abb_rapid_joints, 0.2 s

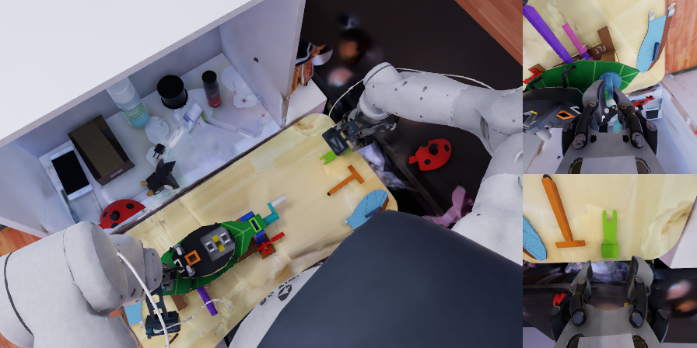R joints -30 -25 -12 -70 -73 -50 3, 361 -414 40, 0 23 -97, 100 -5 -1, 61. L joints -20 -98 84 -106 107 3 3, 315 191 129, 0 -1 -100, 41 91 -1, 11. Camera 131 39 1150, 25 -17 -95, -57 -82 0
T_ROB_R: MoveAbsJ [-29.5,-24.9,-12.5,-70.0,-72.8,-49.8,3.4], vmax, fine, tool0;
T_ROB_R: g_MoveTo 61.2;
T_ROB_L: MoveAbsJ [-20.1,-97.9,84.1,-105.9,107.0,2.8,2.9], vmax, fine, tool0;
T_ROB_L: g_MoveTo 11.0;

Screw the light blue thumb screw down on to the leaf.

T_ROB_R: g_MoveTo 61.9;
T_ROB_L: MoveAbsJ [-20.1,-97.8,84.4,-105.9,107.1,2.9,2.8], vmax, fine, tool0;
T_ROB_L: g_MoveTo 0.0;
